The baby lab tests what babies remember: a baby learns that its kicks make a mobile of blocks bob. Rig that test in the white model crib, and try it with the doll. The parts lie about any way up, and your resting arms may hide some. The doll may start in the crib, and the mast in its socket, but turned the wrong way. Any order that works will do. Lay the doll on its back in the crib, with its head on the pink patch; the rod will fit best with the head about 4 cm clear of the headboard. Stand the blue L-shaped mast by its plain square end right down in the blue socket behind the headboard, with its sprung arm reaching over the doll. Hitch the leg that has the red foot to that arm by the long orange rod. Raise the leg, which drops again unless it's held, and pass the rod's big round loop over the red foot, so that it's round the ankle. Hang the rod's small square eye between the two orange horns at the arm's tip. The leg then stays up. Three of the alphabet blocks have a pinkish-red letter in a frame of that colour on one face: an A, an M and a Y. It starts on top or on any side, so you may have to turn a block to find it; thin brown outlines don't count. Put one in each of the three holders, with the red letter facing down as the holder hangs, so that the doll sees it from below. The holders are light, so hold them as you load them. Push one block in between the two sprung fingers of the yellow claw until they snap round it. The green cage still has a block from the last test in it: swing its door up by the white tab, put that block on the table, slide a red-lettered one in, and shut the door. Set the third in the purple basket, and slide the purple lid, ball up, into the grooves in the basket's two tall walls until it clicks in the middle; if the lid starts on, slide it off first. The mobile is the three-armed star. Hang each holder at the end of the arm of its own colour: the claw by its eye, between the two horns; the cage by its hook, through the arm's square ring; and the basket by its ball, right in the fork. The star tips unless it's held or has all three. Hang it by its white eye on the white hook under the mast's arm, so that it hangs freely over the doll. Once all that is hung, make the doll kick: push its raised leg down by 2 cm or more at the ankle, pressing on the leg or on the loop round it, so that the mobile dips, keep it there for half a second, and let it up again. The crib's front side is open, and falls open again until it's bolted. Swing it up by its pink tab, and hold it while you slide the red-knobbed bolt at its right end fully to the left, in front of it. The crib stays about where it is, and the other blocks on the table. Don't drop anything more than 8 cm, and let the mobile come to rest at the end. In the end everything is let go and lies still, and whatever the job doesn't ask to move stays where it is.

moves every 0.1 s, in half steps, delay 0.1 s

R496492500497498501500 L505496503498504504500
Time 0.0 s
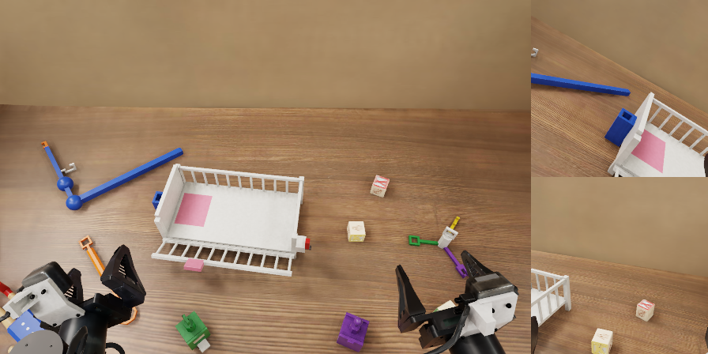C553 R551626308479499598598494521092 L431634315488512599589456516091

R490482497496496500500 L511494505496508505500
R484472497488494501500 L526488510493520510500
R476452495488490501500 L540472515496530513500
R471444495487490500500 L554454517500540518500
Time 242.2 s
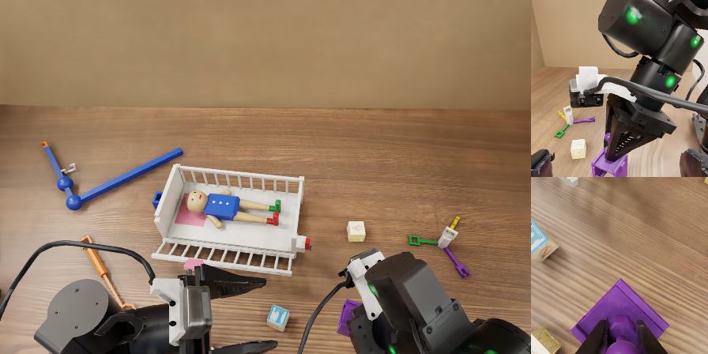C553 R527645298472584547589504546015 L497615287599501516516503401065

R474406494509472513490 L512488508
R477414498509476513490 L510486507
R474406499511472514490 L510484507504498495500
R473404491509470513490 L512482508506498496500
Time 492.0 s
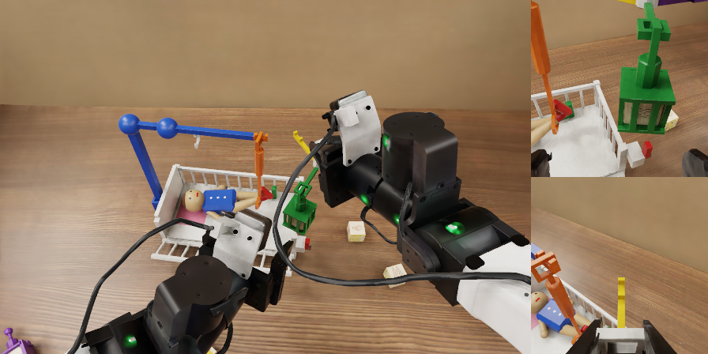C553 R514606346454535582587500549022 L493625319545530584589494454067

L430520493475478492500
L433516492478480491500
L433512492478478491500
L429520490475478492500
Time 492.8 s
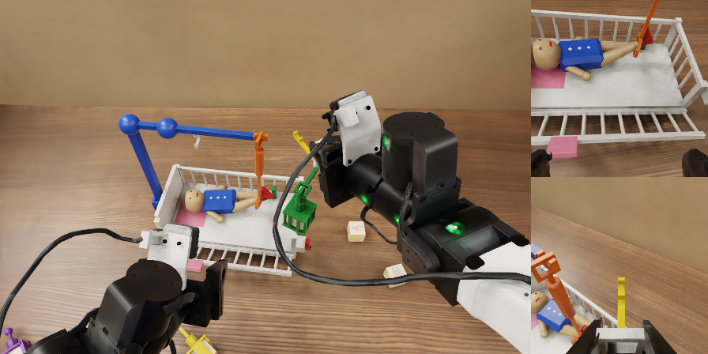C553 R514606346454535582587500549022 L467636313522557579597487482067

L447496490479484488500
L445492489479484488500
L449492491479486488500
L449492491479486488500
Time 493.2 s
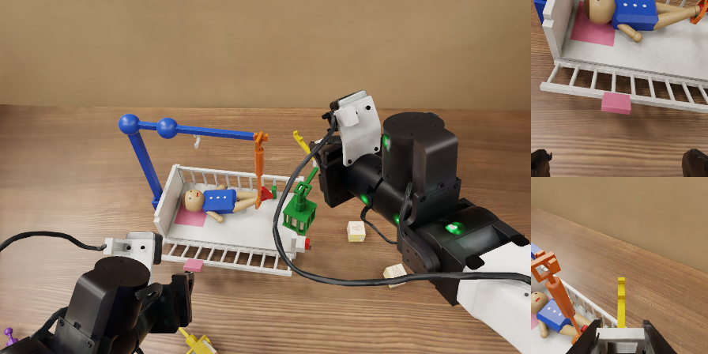C553 R514606346454535582587500549022 L454640309512568572599484498067

L448496488477488489500
L454496489479492492500
L456494490482494491500
L452498490478494491500
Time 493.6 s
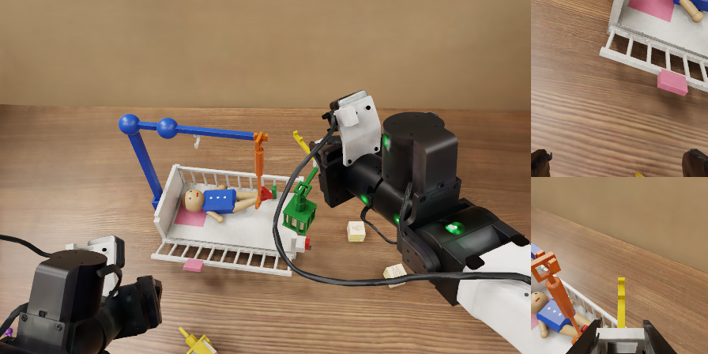C553 R514606346454535582587500549022 L442644305505578562597482515067

L455500492479496492500
L454500493479498492500
L447500490479498492500
L448498493481498493500
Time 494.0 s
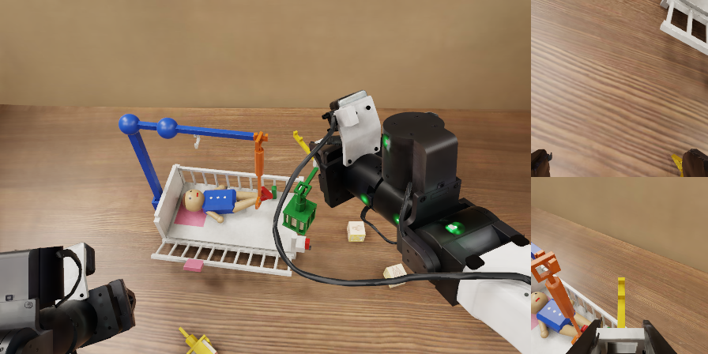C553 R514606346454535582587500549022 L431648300501588547594483531067

L444498495483500494500
L438498494483498494500
L436498495483498494500
L432498494482498496500
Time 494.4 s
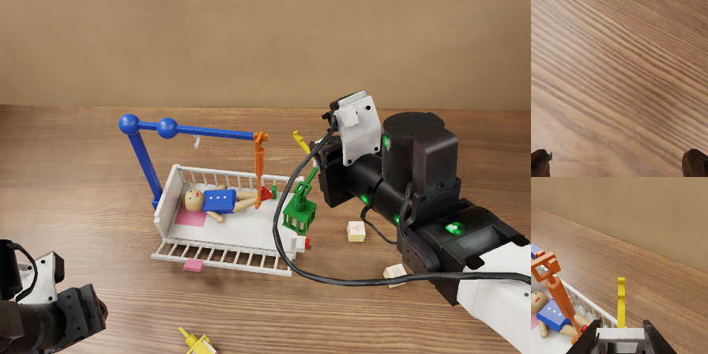C553 R514606346454535582587500549022 L420651295501595532589485542067

L426500493483496498500
L430500493485496499500
L427500491484496501500
L421500488483494503500
